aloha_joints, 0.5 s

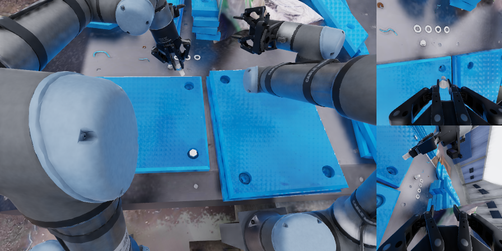R joints -89 -114 -117 21 125 -90, 657 -246 230, 70 59 -41, 50 1 86, 57. L joints -100 -115 -86 -76 71 -2, 570 -42 151, -16 -31 -94, -9 -94 32, 24. Camera 61 6 753, 41 -9 -91, -10 -99 5
[-1.740, -2.004, -1.497, -1.328, 1.237, -0.034, 0.28, -1.551, -1.982, -2.047, 0.361, 2.180, -1.573, 0.65]

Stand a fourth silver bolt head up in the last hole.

[-1.943, -2.105, -1.485, -1.167, 1.562, -0.331, 0.00, -1.612, -2.012, -2.003, 0.361, 2.116, -1.838, 0.71]
